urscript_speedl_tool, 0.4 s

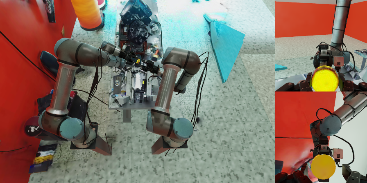R 43 977 805, -90 -36 24, 35 -93 -9, 72. L 19 968 811, 90 36 -25, -26 -1 -97, 54. Camera 1203, 2 88 47, 100 -2 0

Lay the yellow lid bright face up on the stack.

speedl(in_tool([0.000, 0.000, 0.000, 0.00, 0.00, 0.00]), a=5) # right
rq_move(47) # right
speedl(in_tool([-0.002, 0.001, 0.000, 0.00, 0.00, 0.00]), a=5) # left
rq_move(215) # left
